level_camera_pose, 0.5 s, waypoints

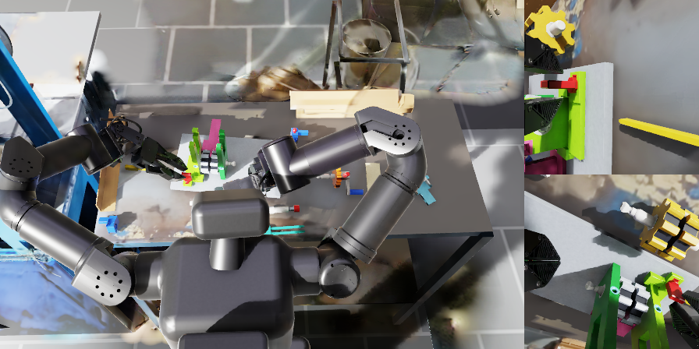R -29 1159 710, -25 82 52, -34 -58 74, 0. L -255 1210 745, 70 71 -7, 10 0 100, 28. Camera 1276, 0 85 52, 100 0 0
R493790427475582552466442574000 L436803436570571493510500600028

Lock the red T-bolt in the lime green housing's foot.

L437802436571570492511500599031
